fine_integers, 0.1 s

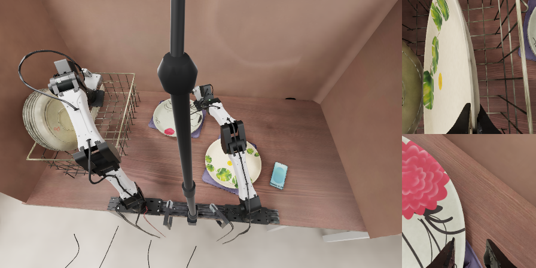R 622 23 84, 66 32 -68, 59 -78 21, 21. L 348 438 342, 51 13 -85, 4 -99 -13, 4. Camera -180 -30 964, 54 2 -84, 8 -100 2
62152,2257,8395,-26304,-10123,-12307,2092,34790,43775,34179,-28993,10,-7932,365

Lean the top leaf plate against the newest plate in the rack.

62096,2381,6363,-26630,-9933,-11852,1969,34623,44386,32398,-29532,-471,-7210,0
